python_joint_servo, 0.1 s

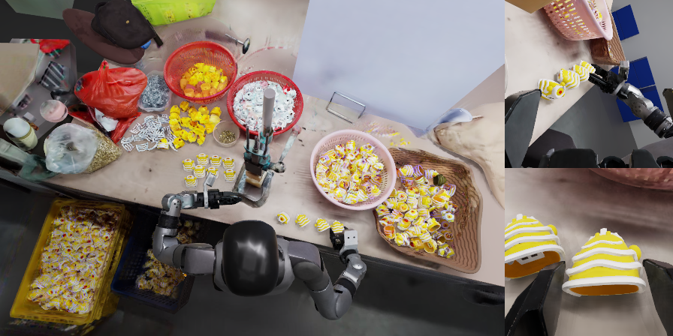R joints 33 -24 -26 16 25 -10 42, 111 -335 28, 82 7 -57, 7 -100 -1, 51. L joints -20 46 -4 -7 -90 71 -29, 211 44 173, 8 -98 -17, -42 -19 89, 81. Camera -37 6 1113, 35 -2 -94, -3 -100 1
right.servo_j([0.583, -0.423, -0.446, 0.280, 0.429, -0.181, 0.741])
right.gripper.move(0.051)
left.servo_j([-0.341, 0.796, -0.070, -0.117, -1.574, 1.242, -0.513])
left.gripper.move(0.081)

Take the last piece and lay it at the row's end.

right.servo_j([0.588, -0.402, -0.477, 0.282, 0.403, -0.162, 0.741])
right.gripper.move(0.066)
left.servo_j([-0.341, 0.797, -0.071, -0.117, -1.575, 1.241, -0.513])
